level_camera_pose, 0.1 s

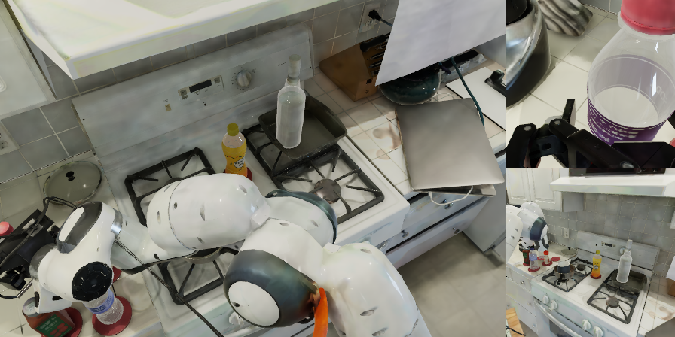R -523 815 390, -74 53 42, 49 0 87, 86. Camera 959, 0 79 61, 100 0 0
R369704347426553542549500587086

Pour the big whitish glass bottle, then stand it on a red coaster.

R372702346427553542549500587086
